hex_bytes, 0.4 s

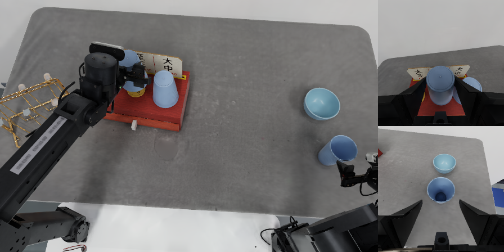R 495 744 200, -10 71 69, 99 0 14, 88. L -151 609 435, 18 48 86, 98 0 -21, 61. Camera 876, 2 92 38, 100 -2 0

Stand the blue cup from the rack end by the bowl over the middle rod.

8028017FC80080080000373E80385D80E7D782D865
